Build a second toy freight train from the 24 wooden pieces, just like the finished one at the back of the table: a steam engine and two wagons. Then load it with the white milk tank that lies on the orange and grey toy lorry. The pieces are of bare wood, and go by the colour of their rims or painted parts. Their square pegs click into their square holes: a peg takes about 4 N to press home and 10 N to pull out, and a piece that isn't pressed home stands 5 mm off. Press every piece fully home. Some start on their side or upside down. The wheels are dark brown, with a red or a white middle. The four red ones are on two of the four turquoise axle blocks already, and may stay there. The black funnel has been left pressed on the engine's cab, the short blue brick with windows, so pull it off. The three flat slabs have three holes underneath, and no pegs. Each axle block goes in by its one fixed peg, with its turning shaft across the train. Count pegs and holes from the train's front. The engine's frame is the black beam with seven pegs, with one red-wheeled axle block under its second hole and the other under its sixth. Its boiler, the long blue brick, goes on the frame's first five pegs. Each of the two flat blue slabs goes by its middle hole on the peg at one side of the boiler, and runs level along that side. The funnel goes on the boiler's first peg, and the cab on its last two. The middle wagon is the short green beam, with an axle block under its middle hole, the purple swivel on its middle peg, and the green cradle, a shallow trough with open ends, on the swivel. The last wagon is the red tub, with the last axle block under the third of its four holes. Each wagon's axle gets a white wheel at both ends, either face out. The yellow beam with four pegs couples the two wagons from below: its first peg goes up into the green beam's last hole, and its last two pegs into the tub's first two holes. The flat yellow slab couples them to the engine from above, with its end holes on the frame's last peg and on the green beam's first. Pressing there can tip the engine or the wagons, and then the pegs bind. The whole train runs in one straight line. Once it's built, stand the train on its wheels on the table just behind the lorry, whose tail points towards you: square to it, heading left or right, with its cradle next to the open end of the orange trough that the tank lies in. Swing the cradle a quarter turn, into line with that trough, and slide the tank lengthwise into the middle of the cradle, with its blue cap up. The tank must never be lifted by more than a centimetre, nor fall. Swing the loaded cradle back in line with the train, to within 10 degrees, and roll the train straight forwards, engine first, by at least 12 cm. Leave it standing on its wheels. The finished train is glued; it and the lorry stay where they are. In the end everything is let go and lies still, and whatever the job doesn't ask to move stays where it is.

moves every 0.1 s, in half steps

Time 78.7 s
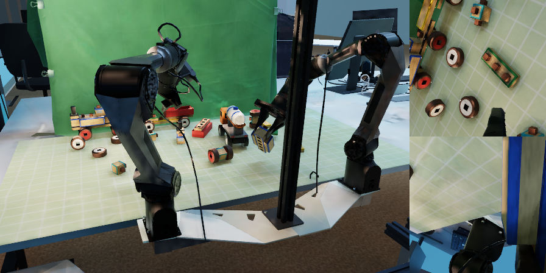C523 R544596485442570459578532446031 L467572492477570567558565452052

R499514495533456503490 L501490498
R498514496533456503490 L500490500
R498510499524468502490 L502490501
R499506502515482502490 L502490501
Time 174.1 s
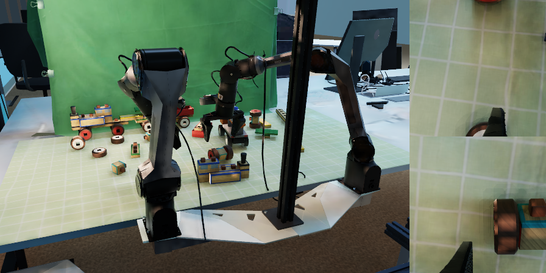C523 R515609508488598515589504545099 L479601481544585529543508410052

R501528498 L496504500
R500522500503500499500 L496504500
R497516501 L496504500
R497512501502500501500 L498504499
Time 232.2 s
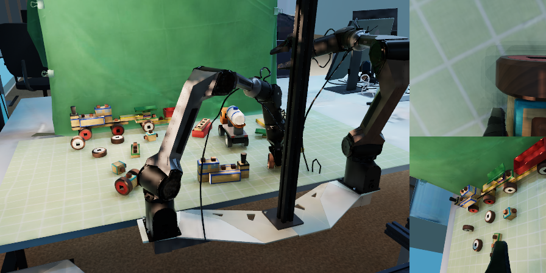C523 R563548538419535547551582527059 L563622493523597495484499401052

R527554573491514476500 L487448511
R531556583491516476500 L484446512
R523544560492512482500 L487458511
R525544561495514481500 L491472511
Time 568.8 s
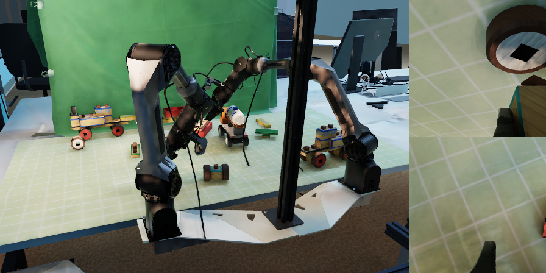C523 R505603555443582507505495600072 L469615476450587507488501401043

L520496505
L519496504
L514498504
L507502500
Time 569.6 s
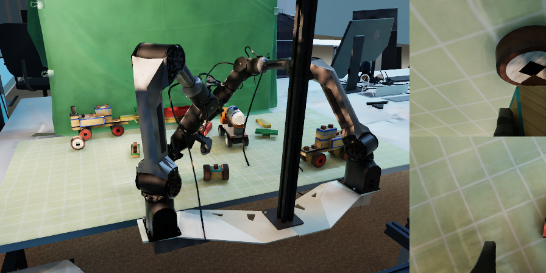C523 R505603555443582507505495600072 L472616477450586506489501401043

L500512496
L500510496
L500508496
L498504496
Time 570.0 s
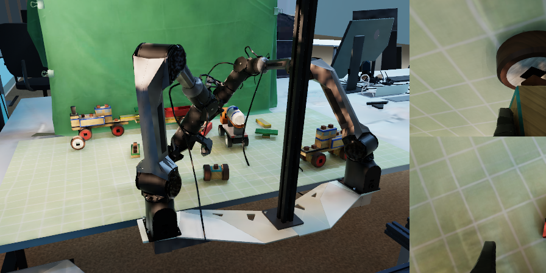C523 R505603555443582507505495600072 L472617477450586506489501401043

L498504496
L498504496
L498504496
L498504496
L498504496
L498502496
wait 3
L500502500
L500504500
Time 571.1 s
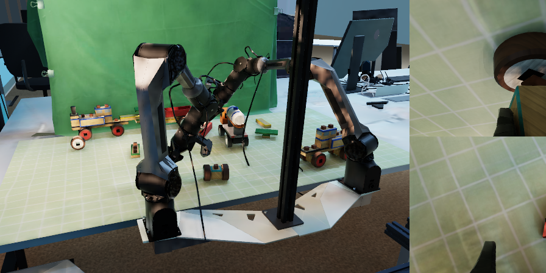C523 R505603555443582507505495600072 L472617477450586505489500401043

L500506500
L500508500
L500508500
L499506502
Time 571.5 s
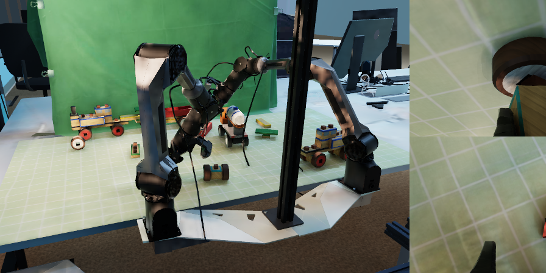C523 R505603555443582507505495600072 L472619476450586505490500401043

L501504503
L501504503
L502506501
L502508501
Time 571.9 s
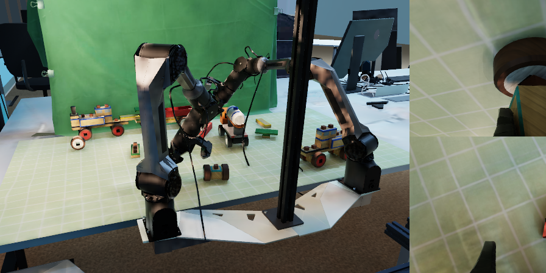C523 R505603555443582507505495600072 L472619477450586506490500401043

L501510498
L502512497
L502512497
L503510495
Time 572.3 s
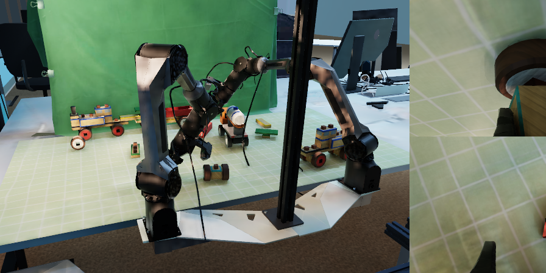C523 R505603555443582507505495600072 L472620477449586506489501401043

L504506498
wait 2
L502506497498500496490
L501512494496498495490
L502516492496498495490
L503520490496498495490
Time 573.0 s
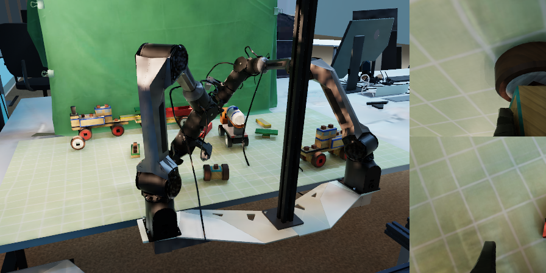C523 R505603555443582507505495600072 L472620477450586506489501401043

L503524488494498494490
L504526486493498496490
L504522486493498496490
L504518486493498496490
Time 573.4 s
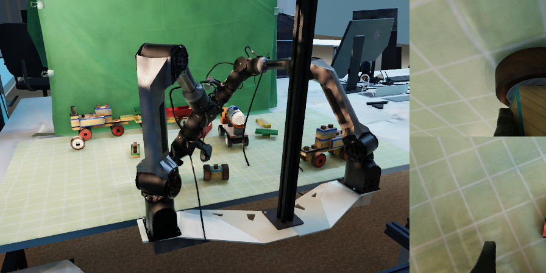C523 R505603555443582507505495600072 L472621476450587506489500401043

L502518485492498498490
L504518486493498496490
L502512489495498497490
L499506495497498498490
L499502497498498499490
L498498499500498500490
L500494500
L500490500
L500490500
L500488500
L500488500
L500488500
L497490501
L497490501
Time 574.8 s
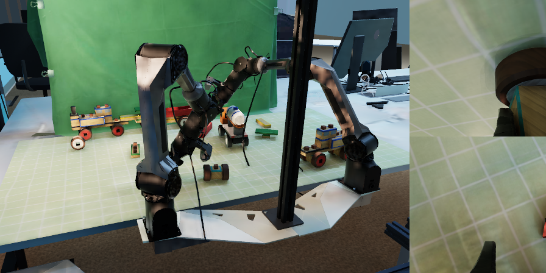C523 R505603555443582507505495600072 L472621476451587506489500401043

L499490502
L499492502
L499492502
L499492502
L499492502
L499492502
L499494502
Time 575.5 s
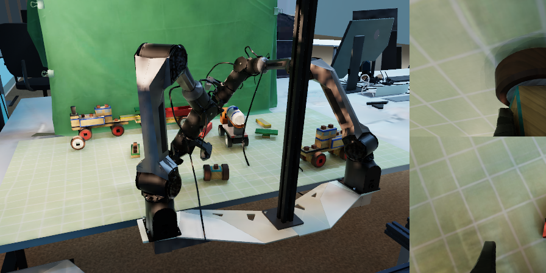C523 R505603555443582507505495600072 L472620476451587506489500401043

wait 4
L500508500
L500514500
L500514500
L501514498
L501512498500502500522
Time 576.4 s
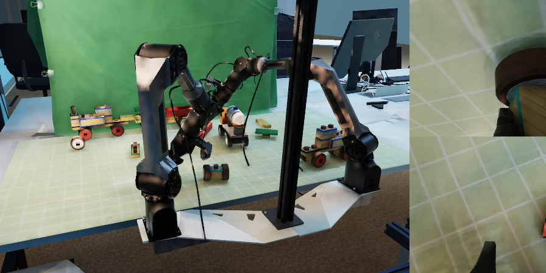C523 R505603555443582507505495600072 L472620477451587506490501401046

L501512498500502500522
L501512498500502500515
L501512498
L499512497
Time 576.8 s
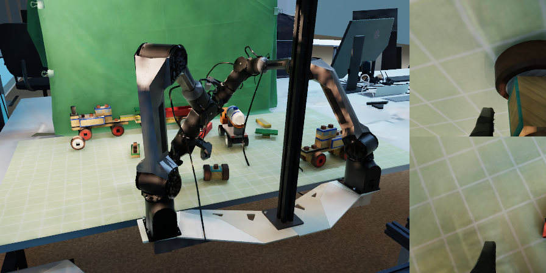C523 R505603555443582507505495600072 L472620477451587506490501401063

L498512499
L498512499
L513490498
L526470499
L538450515508502493515
L545440531517502487515
L544434551528502479508
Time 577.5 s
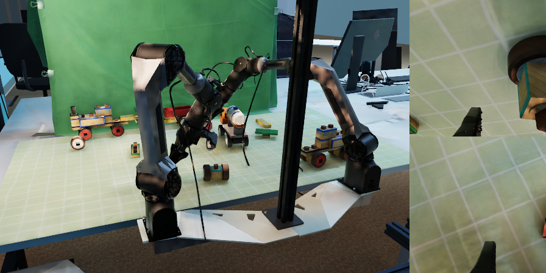C523 R505603555443582507505495600072 L477612480455589511490508401077

L543432565535500476500
L530446575537494476500
L521460584538488474500
L503484590538480474500
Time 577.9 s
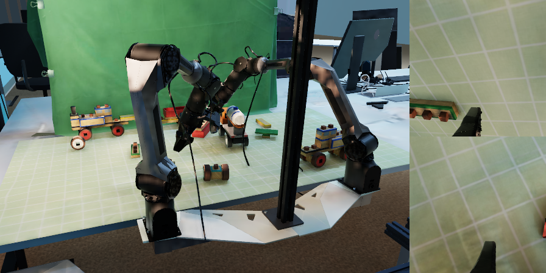C523 R505603555443582507505495600072 L481604490465590526497526404078

L493498595540474475500
L492506569528482484500
L486510571525482485500
L478510577526478483500
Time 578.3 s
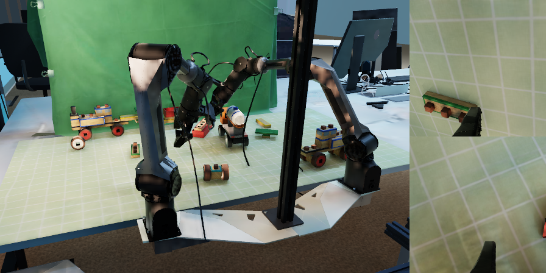C523 R505603555443582507505495600072 L478604501469589535513540409078

L482510566522482485500
L476508569526482483500
L470508575529480482500
L476506565525484485500
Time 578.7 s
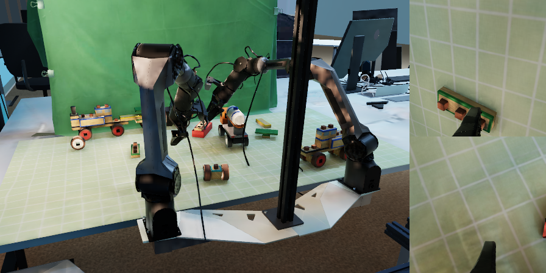C523 R505603555443582507505495600072 L473605510472587542528549417078

L471506566526484483500
L463506571529480482500
L471506562525484485500
L465504563526484483500
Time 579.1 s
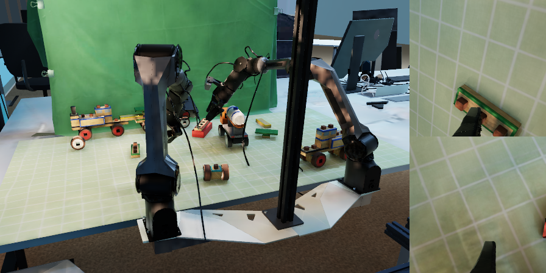C523 R505603555443582507505495600072 L466607519473583549541555428078

L457504565529482482500
L467502557525486485500
L460502557527484481500
L450502559528482479500
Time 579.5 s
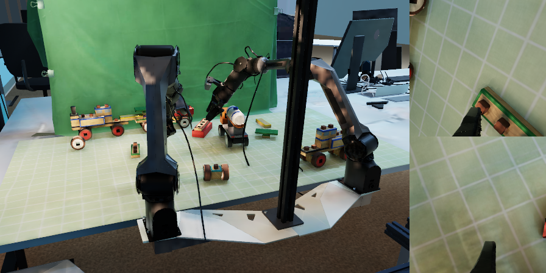C523 R505603555443582507505495600072 L458608526474579556553559440078

L461500551526486483500
L455500550527486481500
L446500552530484480500
L457500547527488481500
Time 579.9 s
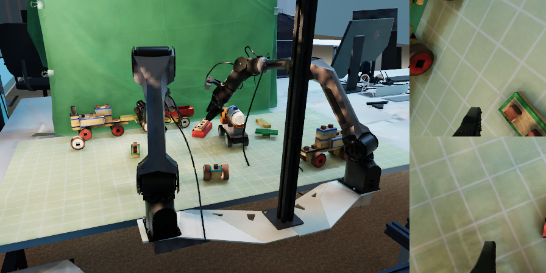C523 R505603555443582507505495600072 L449608532475574563565561454078

L450498542528488479500
L443498543529486478500
L456496539525490480500
L448496534528488479500
